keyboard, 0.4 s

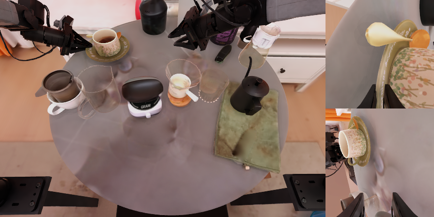R 41 333 453, -74 59 32, 57 80 -17, 29. L -288 437 546, 77 55 31, 58 -81 1, 9. Camera 460, 1 86 51, 100 -1 0

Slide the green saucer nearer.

R> a4 f29 w11 x1 L> d37 s9 e4 x9
